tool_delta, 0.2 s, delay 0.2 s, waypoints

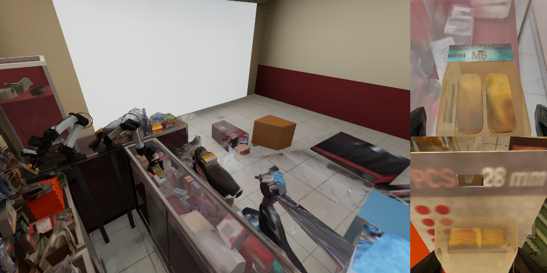R -1220 859 1075, -47 71 -53, -75 0 67, 56. L -397 1072 1267, 58 55 -61, -71 -3 -70, 89. Camera 1142, 0 50 87, 100 0 0

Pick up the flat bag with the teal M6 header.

R504500502501502500460 L496501500500499499501
